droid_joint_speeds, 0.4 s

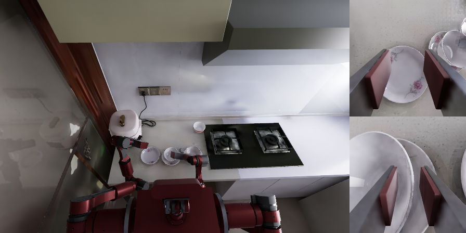R joints 115 -119 -93 -97 -13 87 9, 482 -46 56, 57 27 -77, 0 -94 -33, 22. L joints -120 -116 101 -122 -4 126 3, 517 198 169, 38 -48 -79, -48 -83 27, 34. Camera -119 19 1201, 66 -4 -75, -5 -100 1

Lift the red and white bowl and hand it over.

[0.29, 0.14, 0.05, -0.30, 0.12, 0.59, -0.59, 0.63, 0.00, 0.00, 0.00, 0.00, 0.00, 0.00, 0.00, 0.63]
